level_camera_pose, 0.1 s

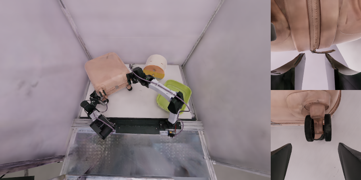R -32 744 525, -49 60 64, 84 13 52, 78. L -381 845 433, 23 18 96, -2 98 -19, 31. Camera 969, 0 87 49, 100 0 0
R492686381451560564584513552078 L405711358523518596498598481031

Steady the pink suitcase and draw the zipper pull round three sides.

R490693385453563561585513552076 L404710361518518597497598483030
